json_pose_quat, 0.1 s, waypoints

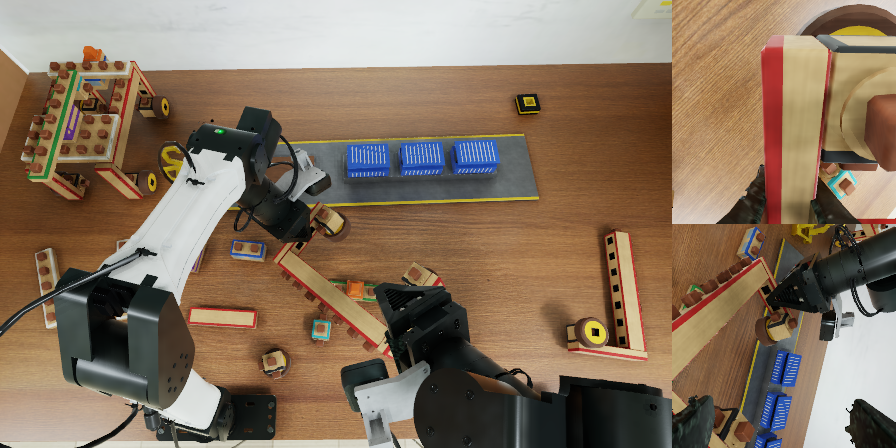R 126 -19 327, 59 50 -63, 61 24 76, 65. L 295 101 134, -13 -43 -90, -62 -67 41, 15. Camera 60 36 785, 36 1 -93, 0 -100 -1
{"right": {"position": [0.126, -0.019, 0.327], "rotation": [0.139, 0.465, 0.774, 0.407], "gripper": 0.065}, "left": {"position": [0.295, 0.101, 0.134], "rotation": [0.229, 0.913, -0.337, 0.011], "gripper": 0.015}}

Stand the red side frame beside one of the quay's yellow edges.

{"right": {"position": [0.151, -0.038, 0.309], "rotation": [0.076, 0.657, 0.574, 0.482]}, "left": {"position": [0.305, 0.100, 0.160], "rotation": [0.061, 0.949, -0.237, 0.199], "gripper": 0.000}}
